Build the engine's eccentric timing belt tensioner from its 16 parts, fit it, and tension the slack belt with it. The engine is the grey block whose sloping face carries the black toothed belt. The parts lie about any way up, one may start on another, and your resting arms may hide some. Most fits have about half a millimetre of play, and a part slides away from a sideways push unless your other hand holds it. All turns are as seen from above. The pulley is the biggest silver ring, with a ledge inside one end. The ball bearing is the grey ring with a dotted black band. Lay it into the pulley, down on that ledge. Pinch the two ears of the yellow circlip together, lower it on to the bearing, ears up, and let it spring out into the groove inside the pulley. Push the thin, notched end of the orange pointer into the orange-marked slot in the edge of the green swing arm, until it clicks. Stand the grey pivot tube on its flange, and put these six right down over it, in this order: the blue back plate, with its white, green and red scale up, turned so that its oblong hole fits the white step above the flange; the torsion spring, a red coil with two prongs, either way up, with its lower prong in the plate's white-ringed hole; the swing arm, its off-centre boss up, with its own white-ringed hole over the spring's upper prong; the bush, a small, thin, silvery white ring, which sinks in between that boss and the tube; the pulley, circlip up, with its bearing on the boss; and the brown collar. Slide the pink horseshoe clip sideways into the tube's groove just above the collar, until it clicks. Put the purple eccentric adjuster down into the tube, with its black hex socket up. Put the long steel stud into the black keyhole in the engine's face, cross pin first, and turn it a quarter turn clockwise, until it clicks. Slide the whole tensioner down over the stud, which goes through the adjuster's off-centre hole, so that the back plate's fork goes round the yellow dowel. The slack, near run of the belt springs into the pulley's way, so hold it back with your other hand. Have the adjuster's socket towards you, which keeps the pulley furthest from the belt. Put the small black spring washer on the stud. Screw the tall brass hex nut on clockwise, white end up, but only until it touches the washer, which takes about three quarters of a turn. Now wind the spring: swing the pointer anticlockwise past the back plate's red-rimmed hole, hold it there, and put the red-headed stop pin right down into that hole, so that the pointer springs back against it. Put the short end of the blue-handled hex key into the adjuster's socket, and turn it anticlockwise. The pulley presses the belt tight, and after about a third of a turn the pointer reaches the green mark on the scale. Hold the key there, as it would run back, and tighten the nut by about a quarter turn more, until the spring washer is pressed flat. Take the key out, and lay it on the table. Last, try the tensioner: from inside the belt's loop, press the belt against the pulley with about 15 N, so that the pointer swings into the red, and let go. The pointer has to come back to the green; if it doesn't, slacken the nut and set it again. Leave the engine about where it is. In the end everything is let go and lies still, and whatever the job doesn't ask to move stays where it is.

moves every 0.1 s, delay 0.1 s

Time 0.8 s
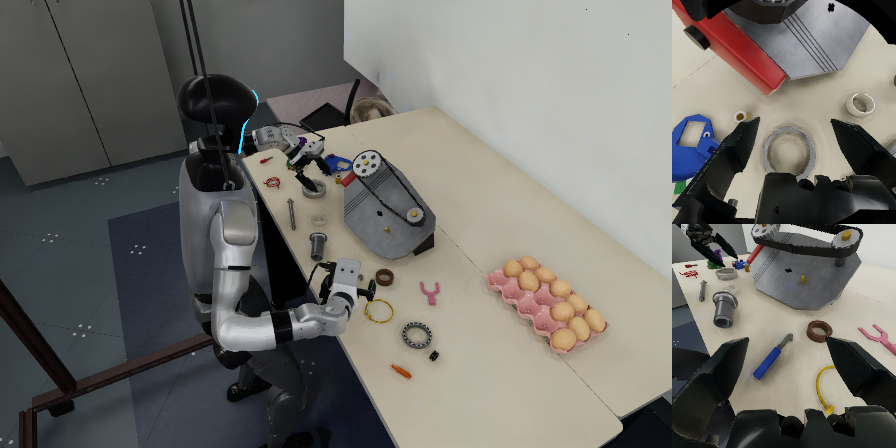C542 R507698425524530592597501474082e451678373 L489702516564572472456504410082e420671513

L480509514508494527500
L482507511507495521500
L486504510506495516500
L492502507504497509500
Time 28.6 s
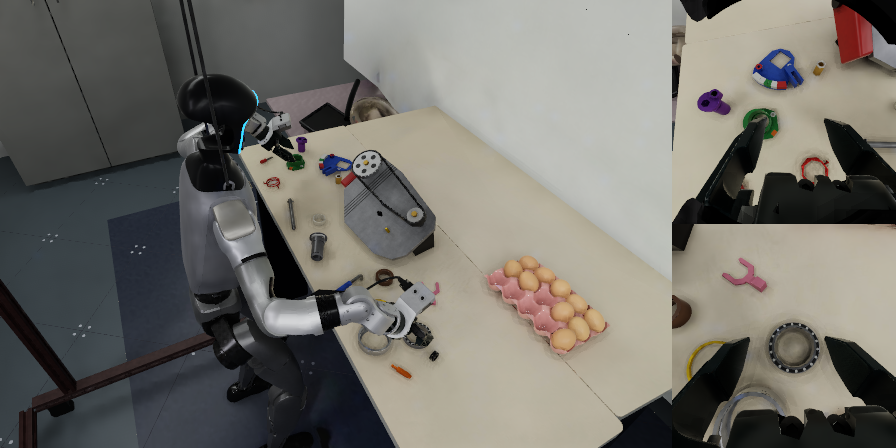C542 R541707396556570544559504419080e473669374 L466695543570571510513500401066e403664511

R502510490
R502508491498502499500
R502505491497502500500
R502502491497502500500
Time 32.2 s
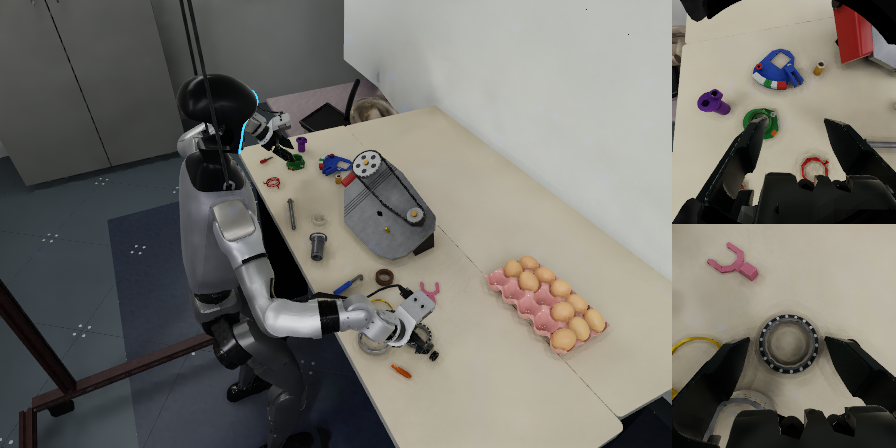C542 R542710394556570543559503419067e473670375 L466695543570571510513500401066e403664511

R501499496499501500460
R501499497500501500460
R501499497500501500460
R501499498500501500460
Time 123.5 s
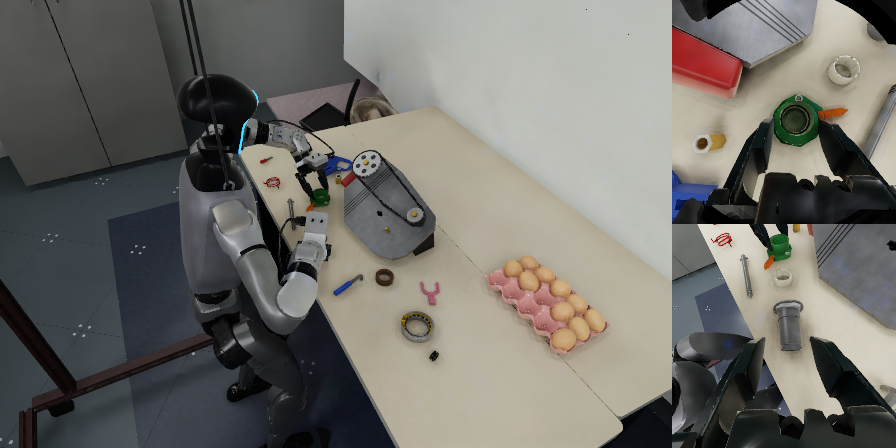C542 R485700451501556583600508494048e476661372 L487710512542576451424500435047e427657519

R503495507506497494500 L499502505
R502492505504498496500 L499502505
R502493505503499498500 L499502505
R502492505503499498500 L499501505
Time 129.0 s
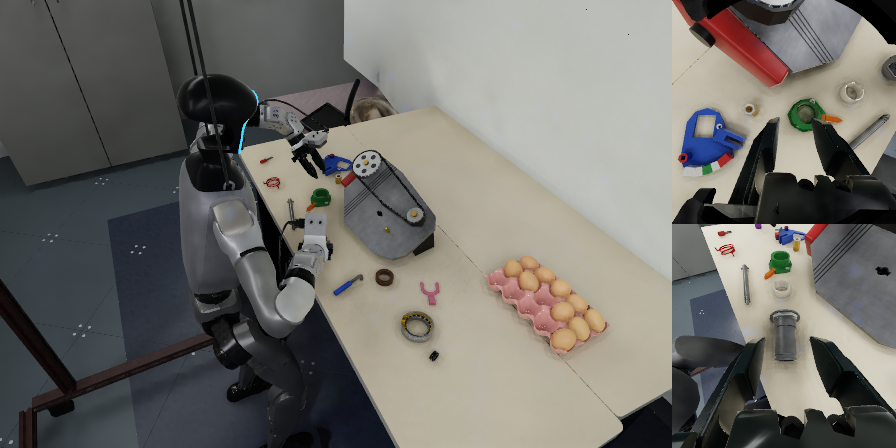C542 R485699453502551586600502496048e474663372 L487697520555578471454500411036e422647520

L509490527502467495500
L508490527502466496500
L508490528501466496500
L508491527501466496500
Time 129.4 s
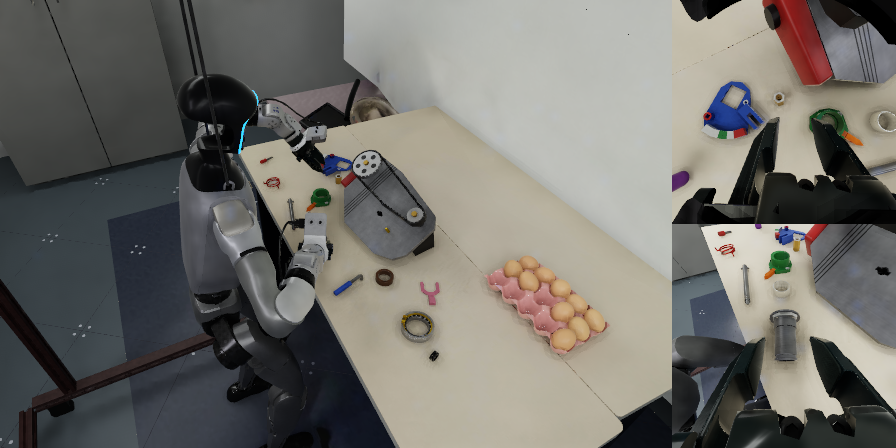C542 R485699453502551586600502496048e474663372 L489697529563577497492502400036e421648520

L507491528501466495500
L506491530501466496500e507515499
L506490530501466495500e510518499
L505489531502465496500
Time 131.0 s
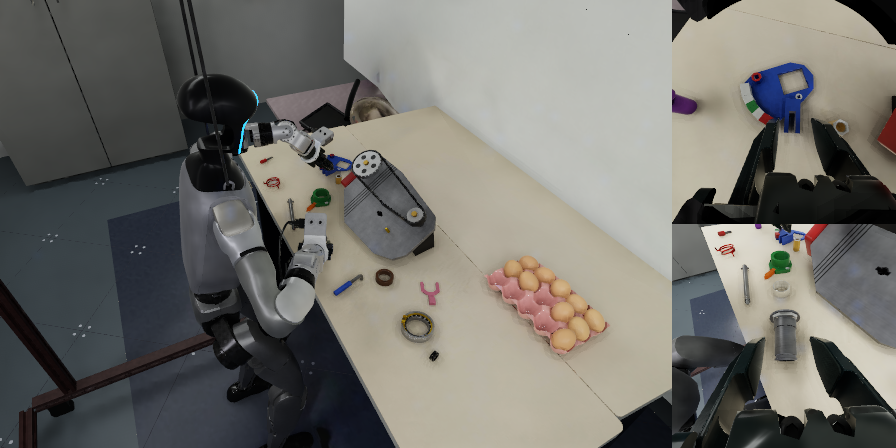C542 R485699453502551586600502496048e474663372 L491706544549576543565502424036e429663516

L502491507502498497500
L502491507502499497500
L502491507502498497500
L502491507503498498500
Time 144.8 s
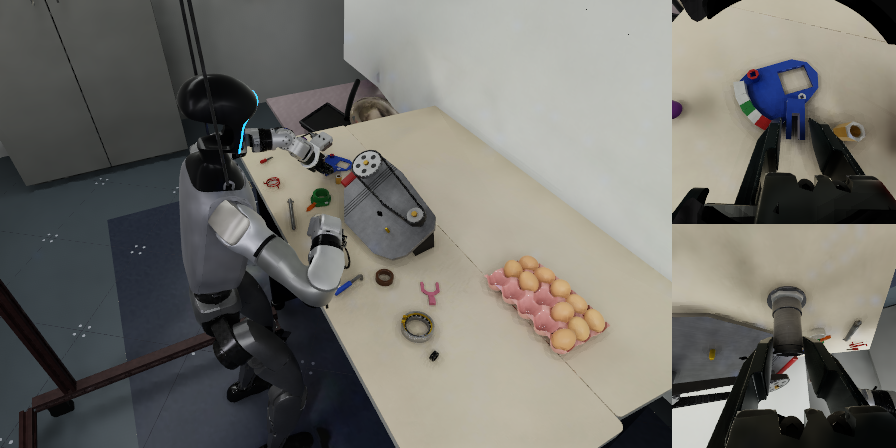C542 R497701457517579559404499529031e490660387 L492711546553573544564500423031e429666516

hold
hold
hold
R500500500499500500518 L499500500501500501469
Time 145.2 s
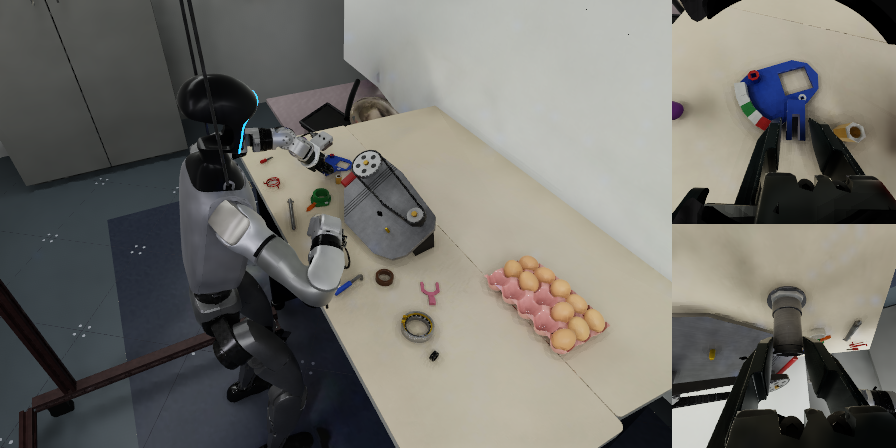C542 R497701457517579559404499529031e490660387 L492711546553573544564500423031e429666516

R499499500499500500518 L499500500501500500469
R500499500500500500515 L500500500500500500480
R499497502 L500499500500500500480
R500497502 L500500500500500500480
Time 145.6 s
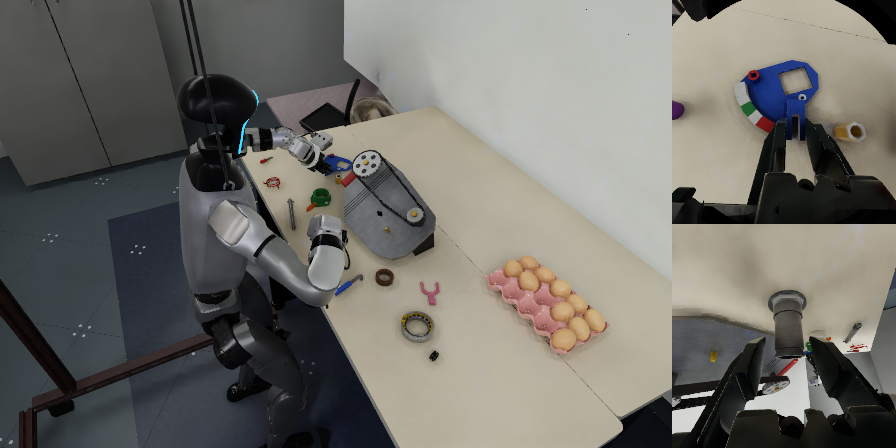C542 R497701457517580558404499529047e490660387 L492711546553573544564501423020e429665516

R500497502
R500497502
R500498502
R500497502
R500497502
R500498502
R500497502
R500497502
R500498502
R500497502
R499487498 L500490500
R498477494 L500480500
R492465497504500504500 L500470497500502500490
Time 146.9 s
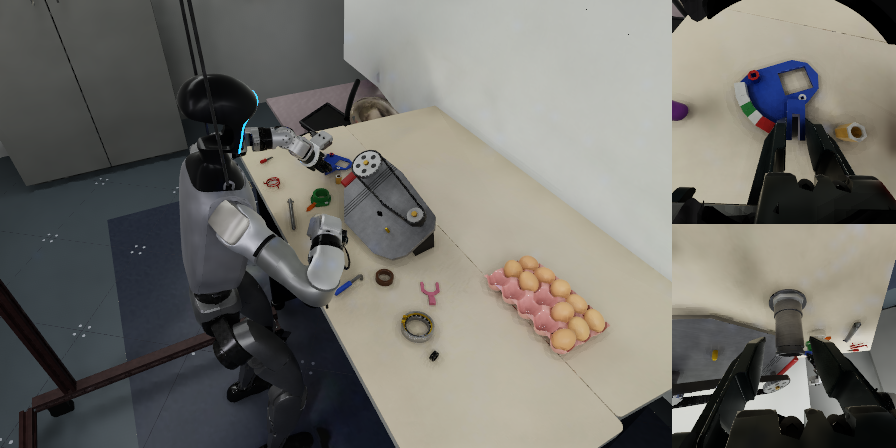C542 R497699456518580558405499530047e490658386 L492709546552573545564502423020e429665516

R486459502508500509500 L502465493500503498490
R478456512515501517500 L501459481501509496490
R474455519520503523500 L501454469501514494490
R473454524524504527500 L500446458502519493490
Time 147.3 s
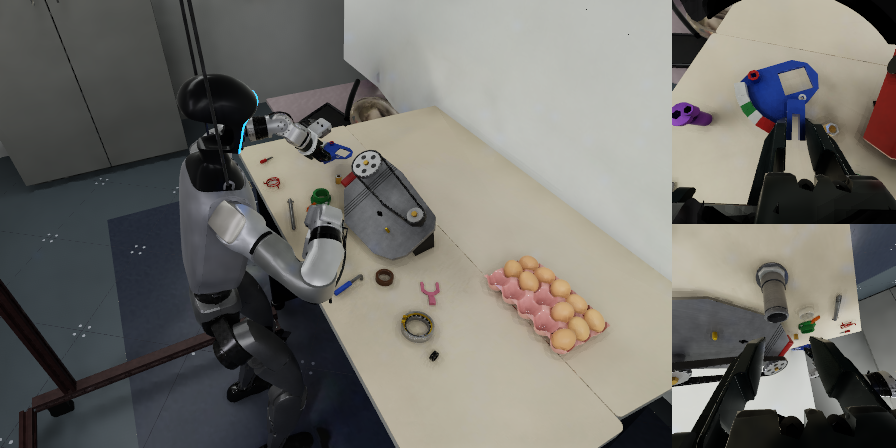C542 R491685457507573568407480531047e489652382 L491695543557570542557503418020e425659518

R476454522524505529500 L501441451502522492490e484485502
R482452520524506529500 L500449445503525489490e482493499
R487450517523506528500 L499459441503528486490
R494448513523507528500 L498473439504530484490
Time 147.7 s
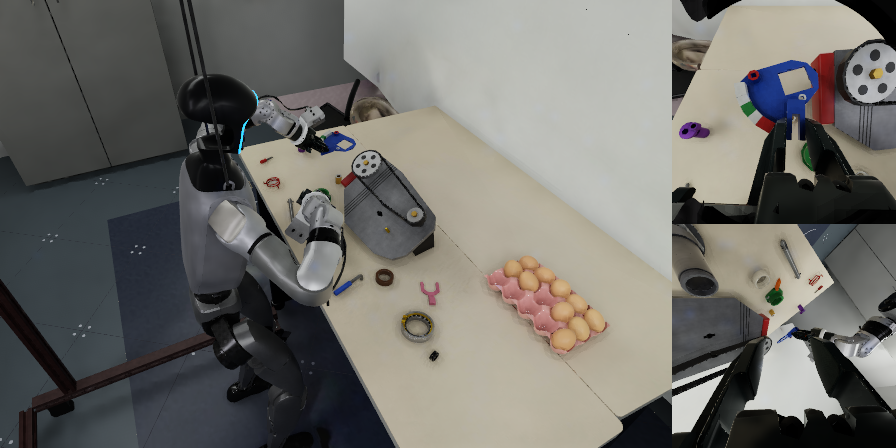C542 R484670464491551585423442526047e487653381 L490679525574563525532500405020e418655518

R498447510522508528500e496509497 L500480437504530483490
R504449507522510528500e495510497 L499486438504530490490
R508449504522510528500 L498490438504531498490
R514452500521511528500 L495500439503530509490
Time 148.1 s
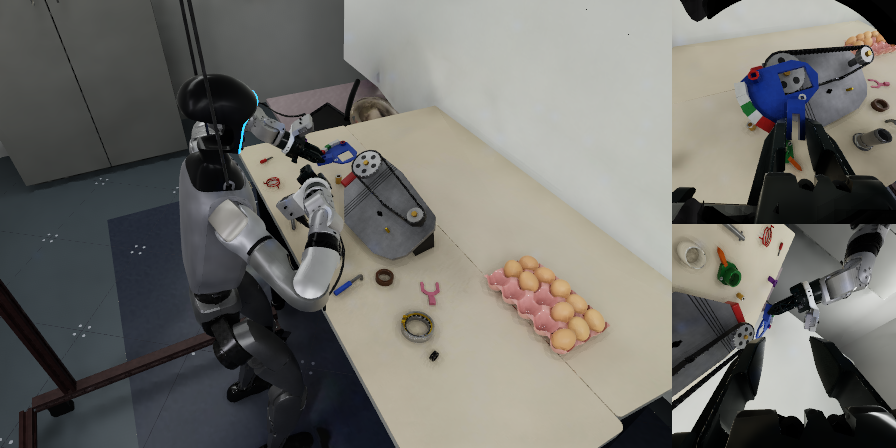C542 R485654467488524596449415515047e486655379 L491673503586551497495503400020e415655518

R518454497521511528500 L491512438501529517490
R523458493520512529500 L488527440501528520490
R526460490520513529500 L486540442501526521490
R529466487519514529500 L487543448502523518490
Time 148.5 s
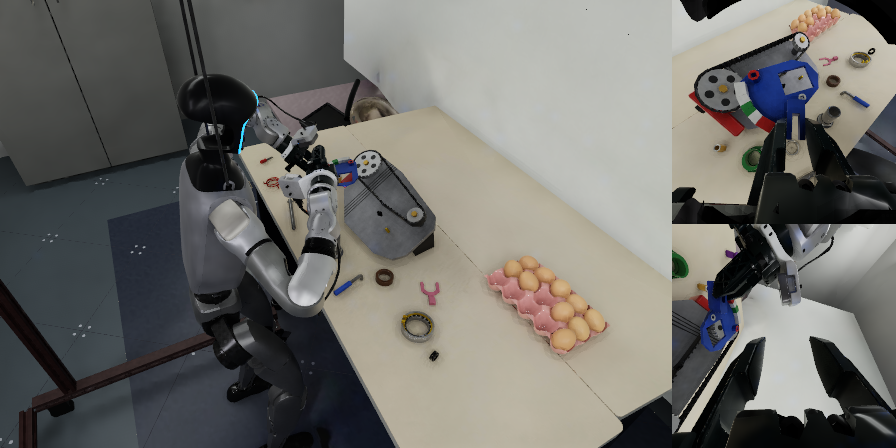C542 R491642466497502600478402501047e484657378 L490674483575560473462505407020e424650519

R531471484518514528500e494514499 L488539458504520515490
R535478481517514529500e493514499 L491533472503514511490
R537483479516515529500 L495525484503509507490
R537491477514515529500 L499520495503503503490
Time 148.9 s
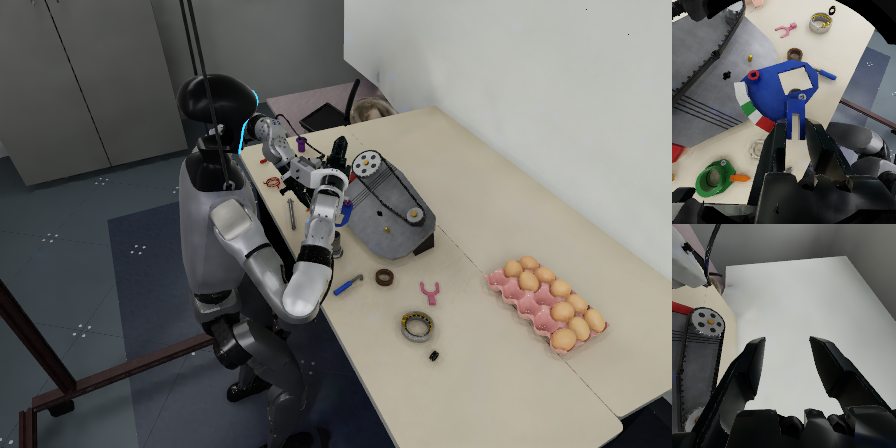C542 R502634460518484597512402481047e481661377 L486685468556571458440500420020e437655518

R535497475513515529500 L500518498
R534506473511516530500 L500512501
R533511471510516531500 L501506500
R529519471509515531500 L501502500
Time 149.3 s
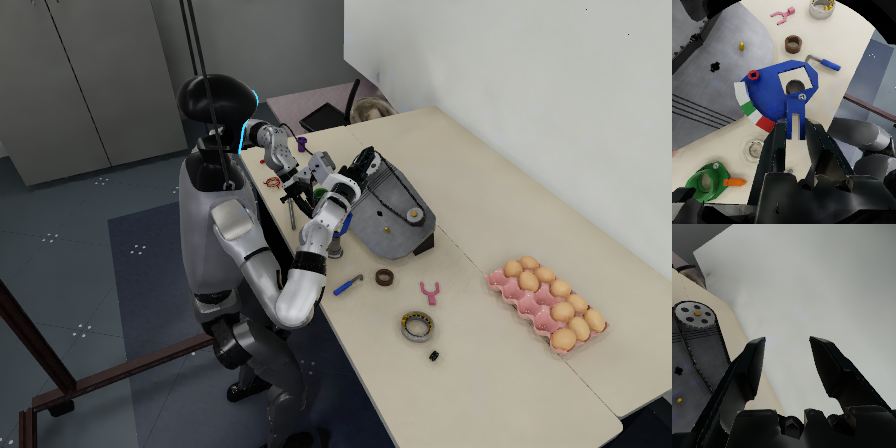C542 R515634452543482588540416463047e478665376 L486690467554573459439501421020e438658517

R526524470508515531500
R520531471506514531500
R515536471504514532500
R507543471502513533500e488503494
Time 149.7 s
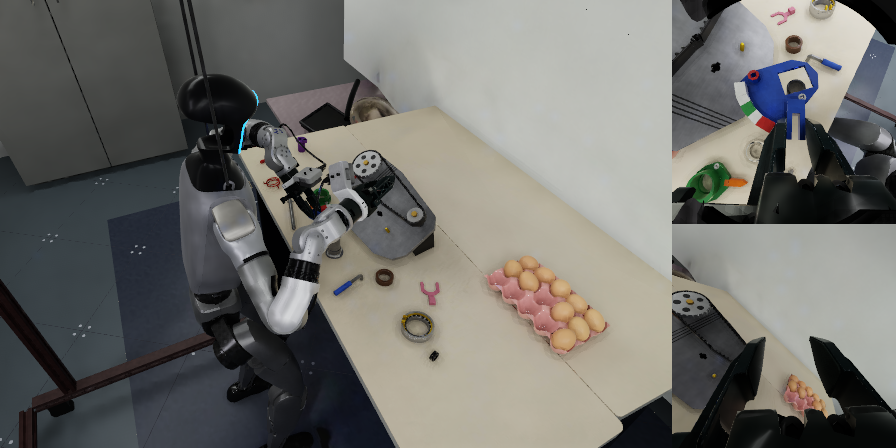C542 R524645440566498575562443445047e474668375 L486691467554573459439501421020e438658517

R501547472501512533500e488502493
R492550473499510533500
R485551475498509533500
R474554476496507534500 Le500495501
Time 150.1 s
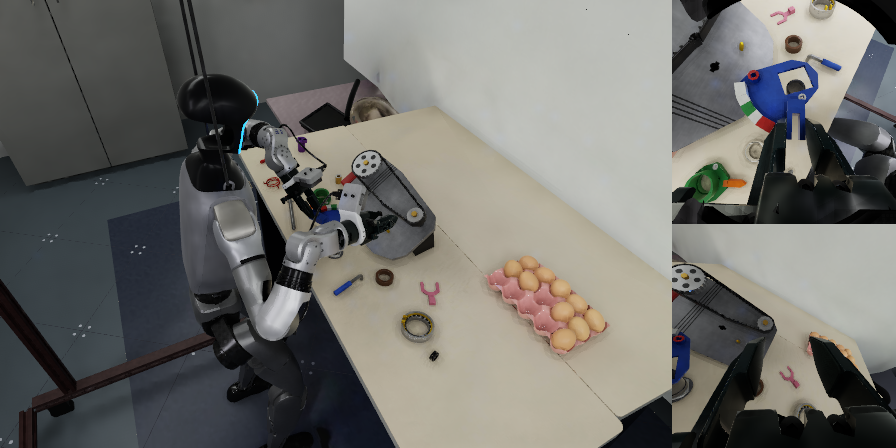C542 R524661431571523566570467436047e470670373 L486691467554573459439500421020e438658517

R466555478495505534500 Le500495501
R462549481494502531500e476490485
R462543484495501527500e474485483
R470530490497500520500
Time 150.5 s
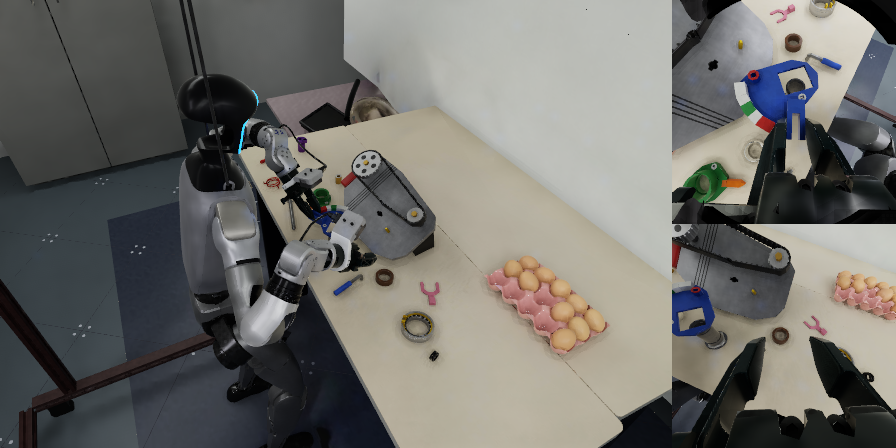C542 R510682422557559557574494433047e463669370 L486691467554574459439500421020e438658517

R478520495500500514500
R488510498500499508500
R494505498500500504500e496494496
R497501500e498494497
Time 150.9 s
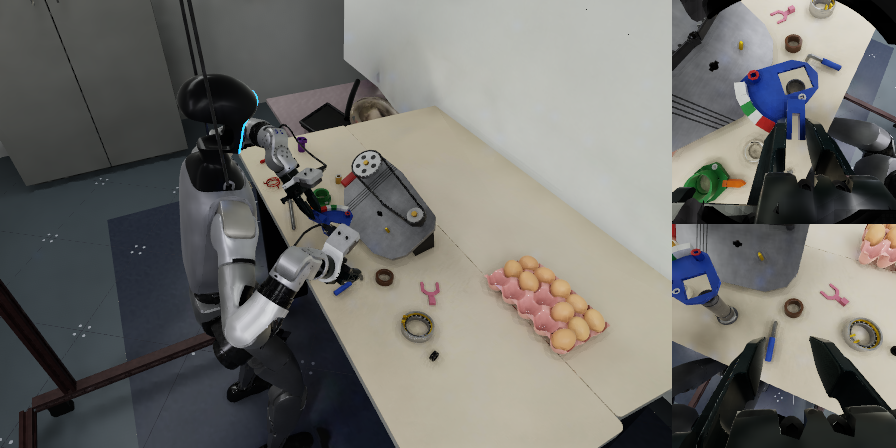C542 R506687420551565557574501433047e459667367 L486691467554573459439500421020e438657517

hold
R499499502
R498500501
R498500501
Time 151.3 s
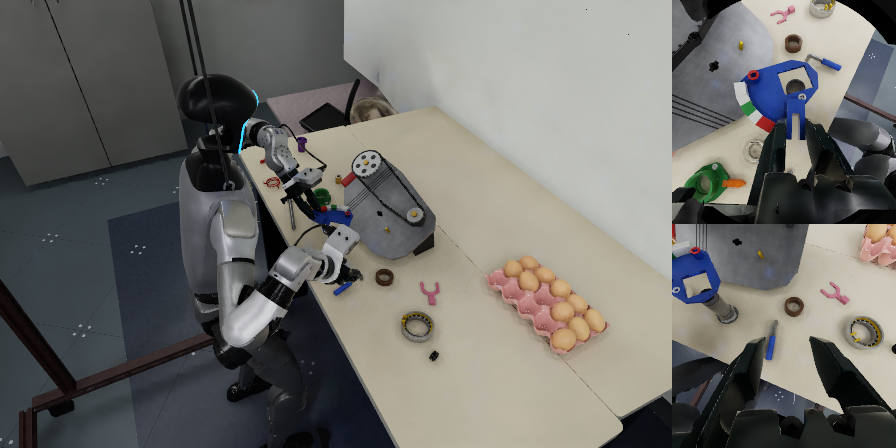C542 R505687420550565557574502432047e458666366 L486691467554573459439500421020e438657517

hold
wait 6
L499502499
L499505499
L498507499
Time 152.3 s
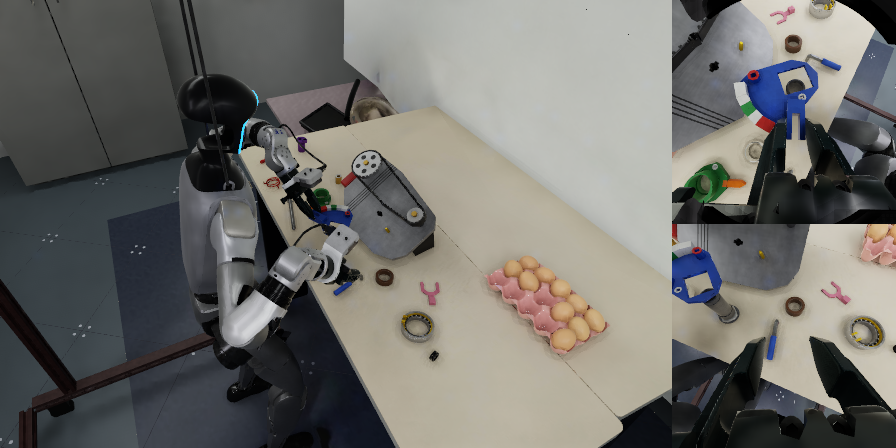C542 R505687420550565557574502433047e458666366 L486691467554573459439501421020e437658517

L498508499
L498510498
L499513498
L499516498
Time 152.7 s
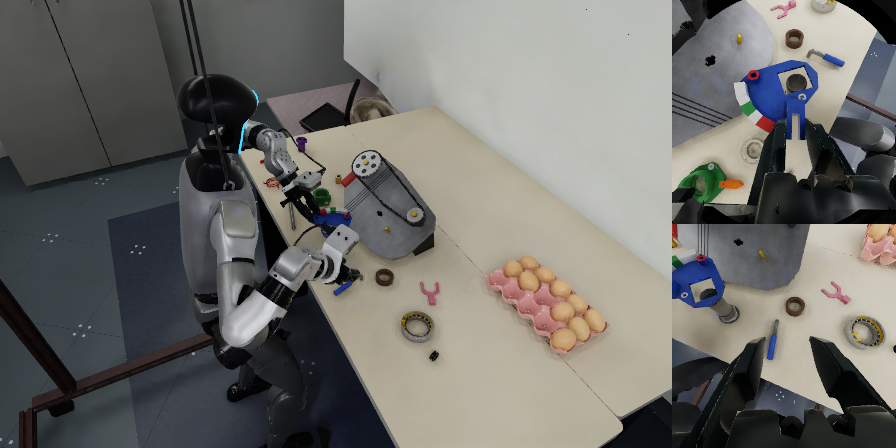C542 R505687420550565557574502433047e458666366 L486695467554573459440500420020e436660517

L500517498
L500518499
L501519500
L500516500
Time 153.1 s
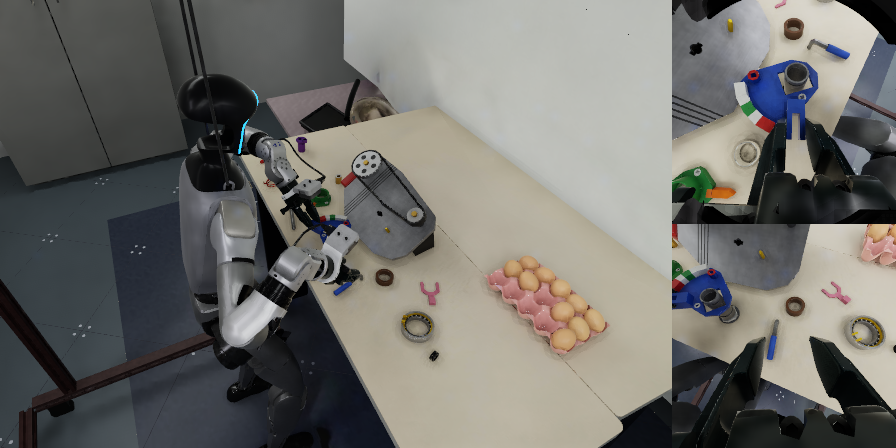C542 R505687420550565557574502433047e458666366 L485700467554573459439500421020e435663516

L500512500
L500509499
L500508498
L499506498
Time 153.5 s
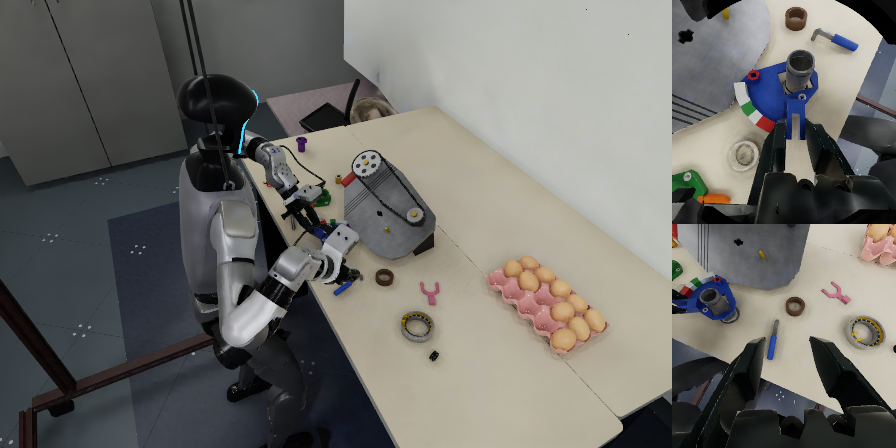C542 R505687420550565557574502433047e458666366 L486704467555573459439501420020e434665515

L499504499
L499502498
L499502498
L498501498
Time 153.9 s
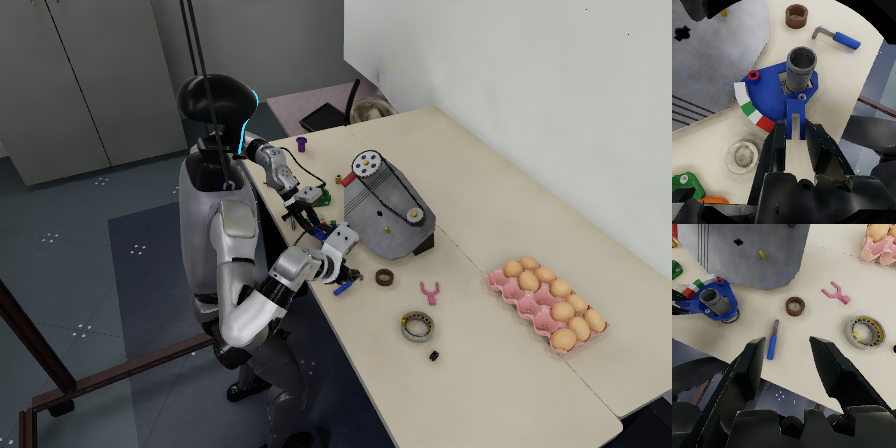C542 R505687420550565557574502433047e458666366 L486705467555573459440501420020e434666515

L498501499
L498501499
L498501499
L498501498
L498501498
L499501498
L499501498
L499501498
L498501498
L499501499
L499501499
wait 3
L499502499
L499503498500502501490
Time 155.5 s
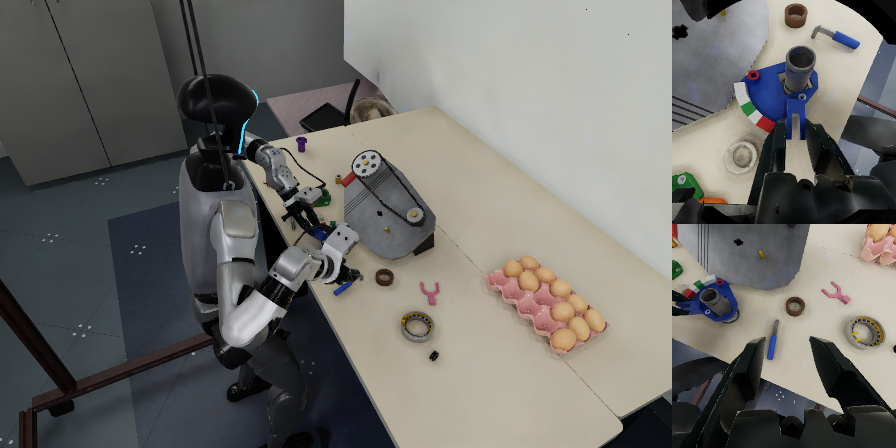C542 R505687420550565557574502433047e458666366 L485705467554573459439501420020e434666515

L499503498
L500503498
L501503499
L501504499
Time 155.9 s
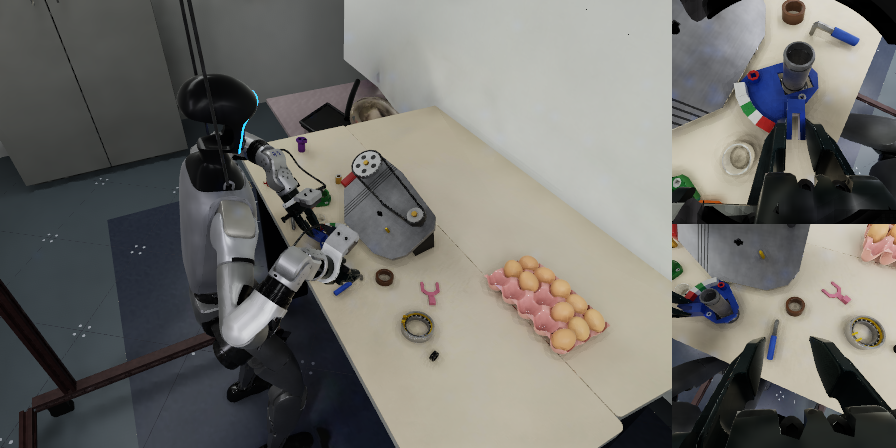C542 R505687420550565557574502433047e458666366 L485706466553574458438500421020e434666515

L500506500
L499507500
L500507499
L500506499
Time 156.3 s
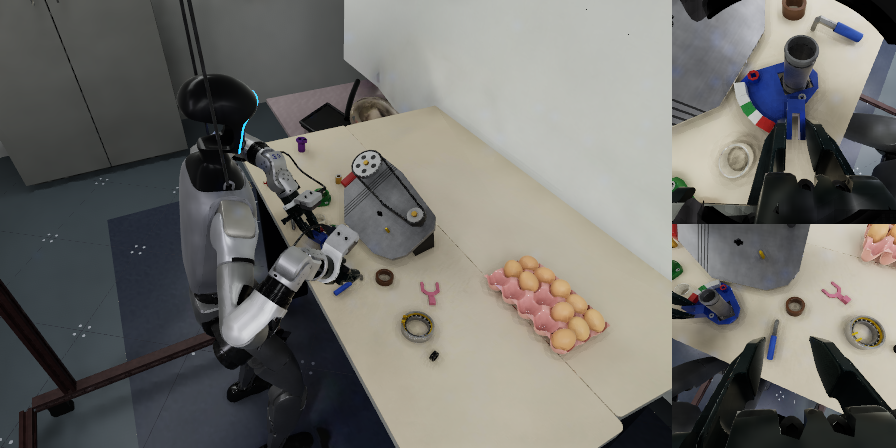C542 R505687420550565557574502433047e458666366 L485709467553574458438500421020e433667514

L500505499
L500505499
L500505499
L500505499
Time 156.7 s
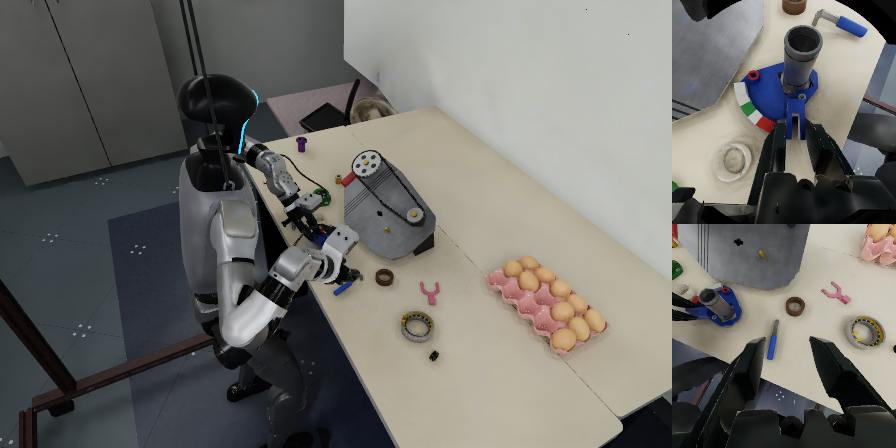C542 R505687420550565557574502433047e458666366 L485710466553574458438500421020e433668514

L500503499
L499502499
L499502500
L498502499
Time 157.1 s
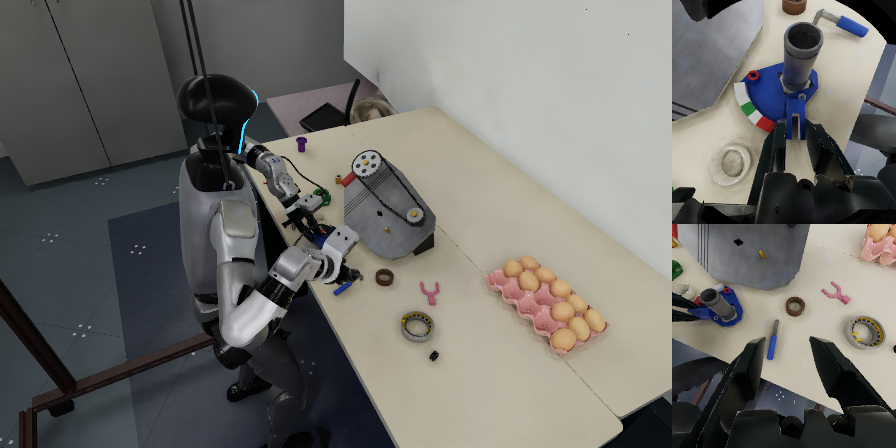C542 R505687420550565557574502433047e458666366 L486711466554573458438500421020e433668514

L498502500
L498502500
L498502500
L498502500
L498502500
L498501500
hold
L498501500
L498501500
L498502500
L498502500
L498501500500500501514
L498501500500500501510
L499501500500500500508
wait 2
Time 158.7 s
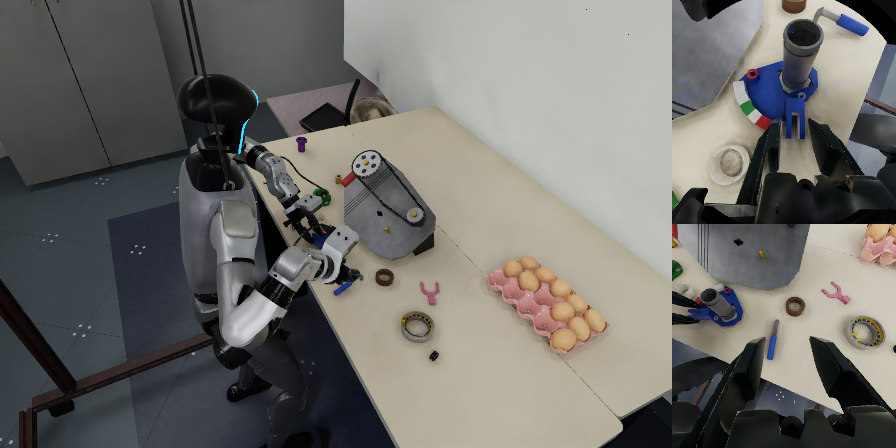C542 R505687420550565557574502433047e458666366 L485711466554573458438500421030e432668514

hold
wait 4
R502499511503498498500 L499489500
R504497521506497495500 L499478500
R507495541511495491500 L502464500497499500527
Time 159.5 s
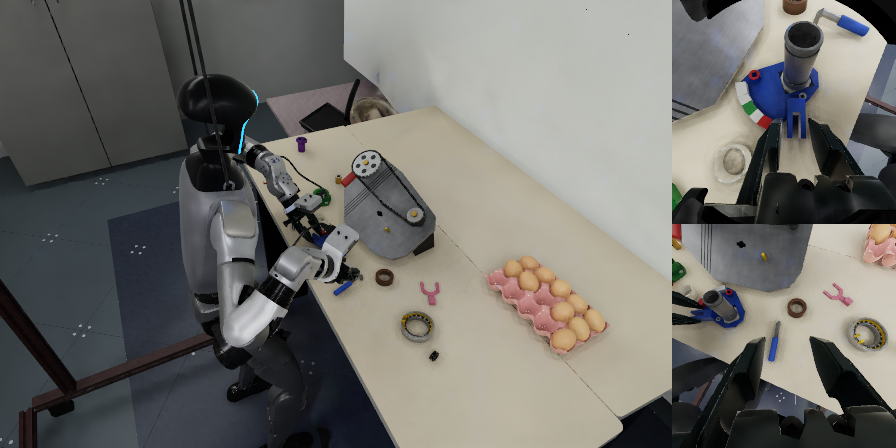C542 R505686422550563559575503434047e459667367 L486709467554573459438501421030e433667514

R508494554514495488500 L504457501495498499527
R498501563510493491500 L510445509489493497515
R486509565503491496500 L514436515484490495500
R474517556495491503500 L514440534482485492500
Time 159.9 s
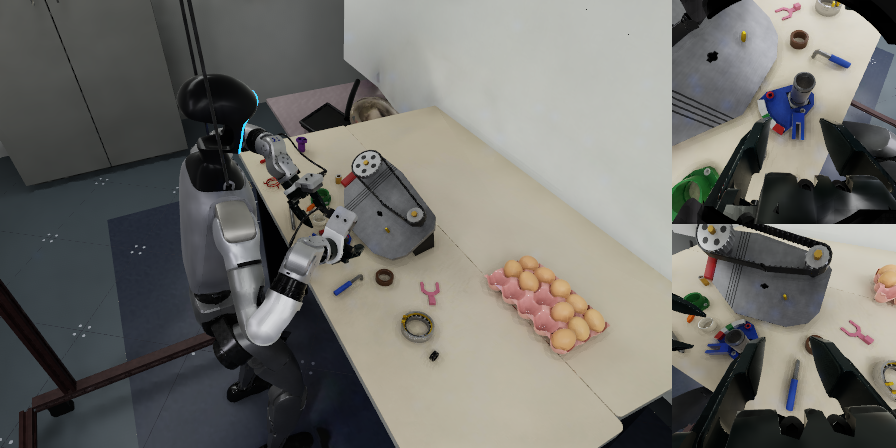C542 R507684444553546571580502440047e468676378 L489691471560568457444497417057e430658517

R467523545489492508500 L511448549482482490500
R468524531488493510500e526502530 L500467564489480491500
R473519523489493508500e520498523 L492477567494482490500
R484512512494496505500 L482490565500485492500e451490486
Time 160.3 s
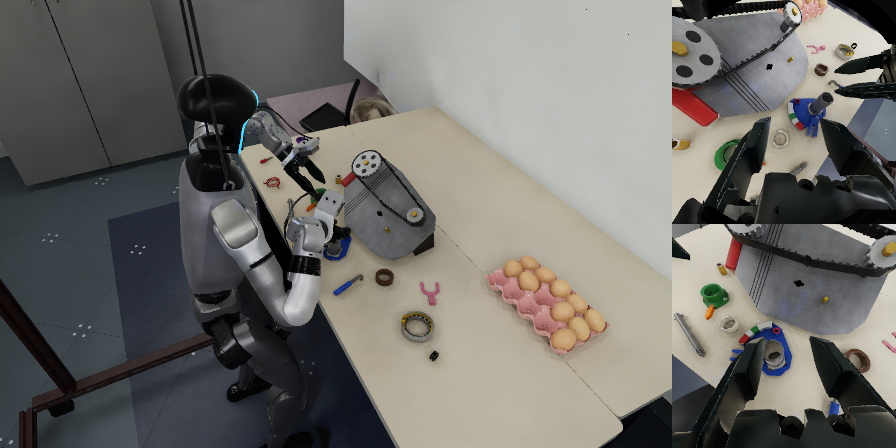C542 R499690457544558569584501445047e478680389 L484685493569563465469483407057e415642517

R491505506498497503500 L483488558504489489500e456535487
R496501502 L467503559503485494500e439580489
R497499503 L435550566501481514500e436596488
R497499503 L423564562502481519500e437596483
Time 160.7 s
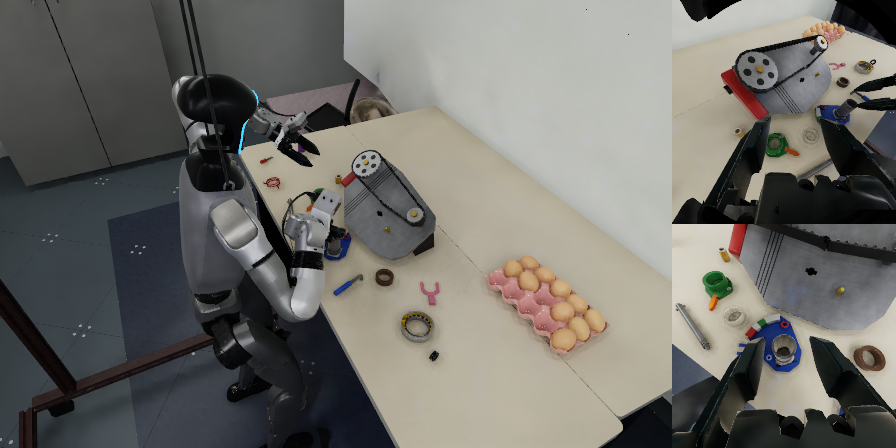C542 R497692458542561568584502446047e480679391 L483674508582551476472499404057e407629511

R497499503 L417575552499483523500e445591481
R497498503 L427570535499488522500e457580483
R498498503 L448545528504493514500e460578484
R497498503 L466528522505495507500e459581483
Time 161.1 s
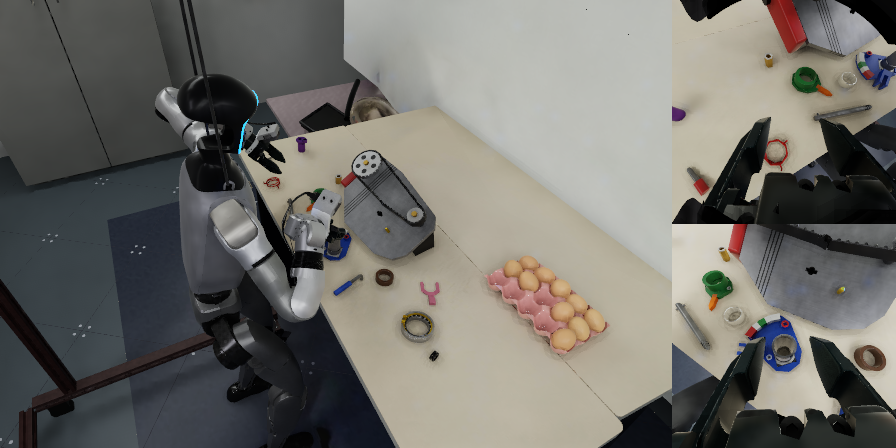C542 R497692458542561568584502446047e480679391 L458695525572569491490497401057e398633507

R498498503e504495499 L471524518504496507500e458580481
R498498503e504495499 L482515511502497505500e459577481
R498497503 L489508506501498503500e460575481
R497496504 L494504504e460573481
